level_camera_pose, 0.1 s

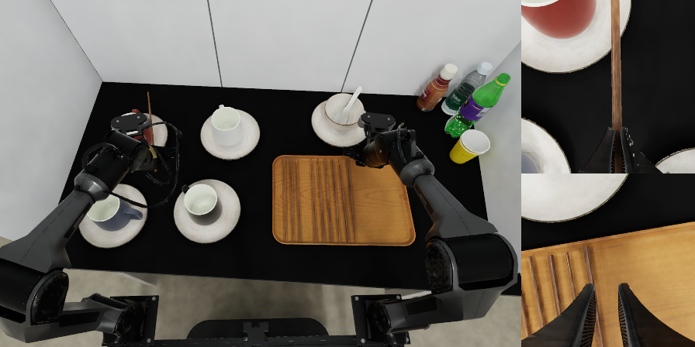R 273 736 403, 5 93 37, 99 0 -15, 16. L -270 704 380, -7 92 38, 98 -1 21, 5. Camera 832, 0 90 44, 100 0 0
R568684351505593537599500485016 L433676345493592538598499521005

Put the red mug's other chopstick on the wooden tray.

R577680349506591542599501484016 L441674342493592539598499520000
